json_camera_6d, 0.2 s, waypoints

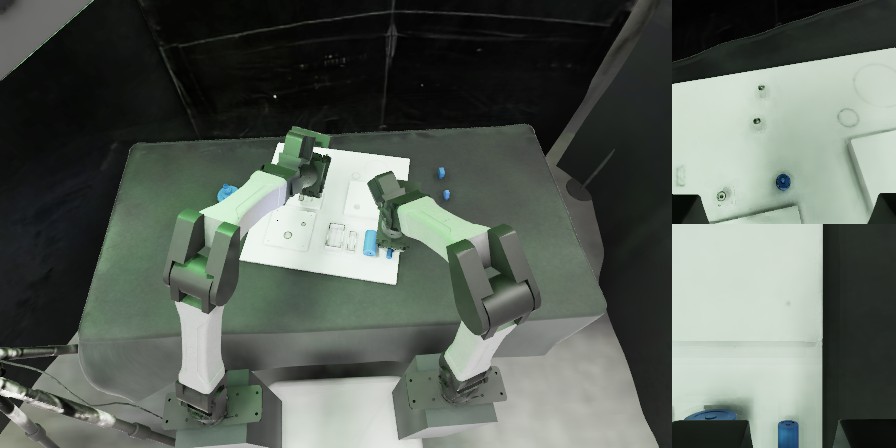R 131 62 972, 8 16 98, 99 13 -10, 11. L -55 -92 1015, 27 -20 94, 93 30 -21, 32. Camera 889, -2 -51 -86
{"right": {"position": [0.131, 0.062, 0.972], "rotation": [0.145, -0.978, 0.151, 0.986, 0.132, -0.098], "gripper": 0.011}, "left": {"position": [-0.055, -0.092, 1.015], "rotation": [0.245, -0.931, -0.272, 0.930, 0.304, -0.206], "gripper": 0.032}}

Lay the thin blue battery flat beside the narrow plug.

{"right": {"position": [0.131, 0.056, 0.963], "rotation": [0.140, -0.979, 0.151, 0.987, 0.126, -0.099], "gripper": 0.005}, "left": {"position": [-0.054, -0.095, 1.019], "rotation": [0.243, -0.931, -0.273, 0.930, 0.303, -0.207], "gripper": 0.032}}
